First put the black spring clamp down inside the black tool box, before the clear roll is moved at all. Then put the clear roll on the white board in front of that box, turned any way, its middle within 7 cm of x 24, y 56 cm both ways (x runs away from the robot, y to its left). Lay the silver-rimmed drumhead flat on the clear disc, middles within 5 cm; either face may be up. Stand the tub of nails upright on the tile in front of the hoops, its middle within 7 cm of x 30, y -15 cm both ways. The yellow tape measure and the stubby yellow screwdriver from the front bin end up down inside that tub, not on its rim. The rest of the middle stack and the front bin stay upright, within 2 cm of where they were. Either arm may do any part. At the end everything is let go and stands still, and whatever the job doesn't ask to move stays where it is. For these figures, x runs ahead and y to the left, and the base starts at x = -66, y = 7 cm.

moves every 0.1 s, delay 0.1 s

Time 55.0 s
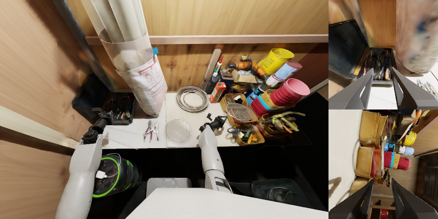C556 R627688357588502547495401513044e555648233 L403652350497531595600500504044e422642190 E500556

R506498505
R506499505e497496508
R506498504e496496507
R503497502
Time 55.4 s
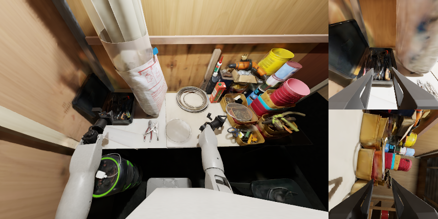C556 R629689358588502547496401513044e556647235 L403652350497531595600500504044e422642190 E500556

R499497502
R497497502
R497497502
R497498502
R498498502
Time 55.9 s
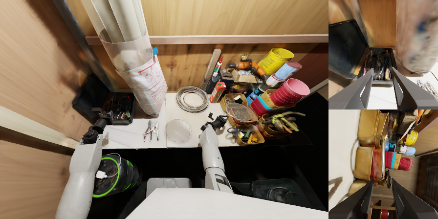C556 R630688358588502547495401513044e556647236 L403652350497531595600500504044e422642190 E500556

R499498501
R500498501
R500498500
R500498500
hold
R511499506
R519499511
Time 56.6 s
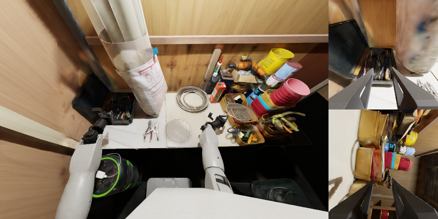C556 R630689359588502547495401513044e556647236 L403652350497531595600500504044e422642190 E500556

R519497511
R522494508
R521496505
R517498506
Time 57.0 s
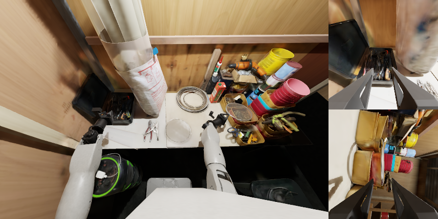C556 R634688363588502548495401513044e558646240 L403652350497531595600500504044e422642190 E500556

R511499503
R509499502
R509498502
R511499503
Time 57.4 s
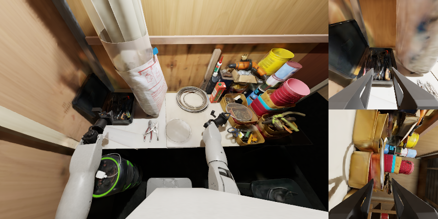C556 R637688365588502548495401513044e561646243 L403652350497531595600500504044e422642190 E500556

R512498503e500496508
R512498502e500496508
R509498502
R504498502501500500460
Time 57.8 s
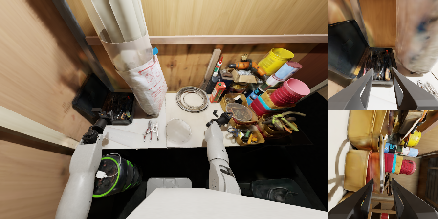C556 R642688366588502547495401513044e562645246 L403652350497531595600500504044e422642190 E500556

R503499501501500500460
R502499500500500500470
R501499499500500501491
R502499498500500500491
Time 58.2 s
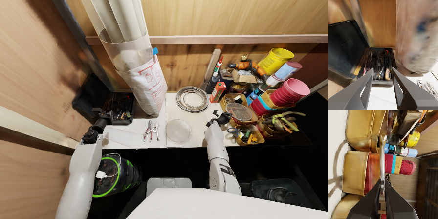C556 R643688367588501548494401512010e562645246 L403652350497531595600500504044e422642190 E500556

R502500498500500500491
R502499499
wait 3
R497482498
R494466496
R484461492501496499491
R477470486501491499491
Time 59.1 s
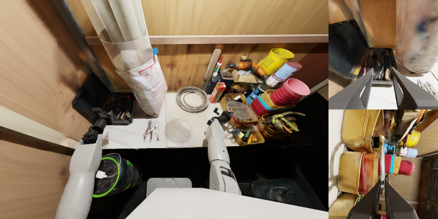C556 R642683367588504548498401512010e562646244 L403652350497531595600500504044e422642190 E500556

R470489481500487501491
R468499479500485501491
R475502483500488500491
R475500484500488500491
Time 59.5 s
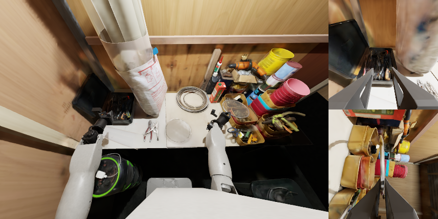C556 R629676362577505564497401510010e561650225 L403652350497531595600500504044e422642190 E500556

R471498484501486501491
R472493489502487501491e515501465
R473496487501488501491e522500465
R476497484501486500491
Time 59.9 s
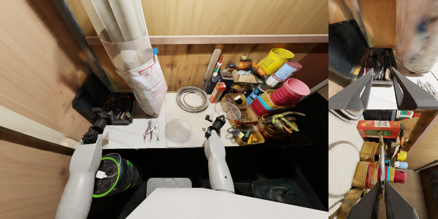C556 R616678357564507577500400510010e562651211 L403652350497531595600500504044e422642190 E500556

R482495486502488499491
R478498485501489500491
R470501484500486501491e520495470
R470498487501487501491e520495474
